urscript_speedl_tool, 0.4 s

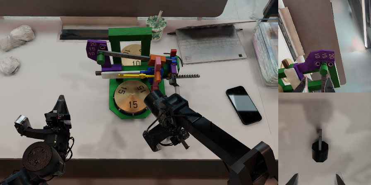R 132 789 277, 23 97 12, -50 1 86, 40. L -206 577 284, -5 3 100, 20 -98 4, 19. Camera 862, 1 88 48, 100 -1 0

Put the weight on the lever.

speedl(in_tool([0.001, 0.008, 0.024, -0.03, 0.00, 0.02]), a=5) # right
rq_move(137) # right
speedl(in_tool([0.000, 0.000, 0.000, 0.00, 0.00, 0.00]), a=5) # left
rq_move(203) # left
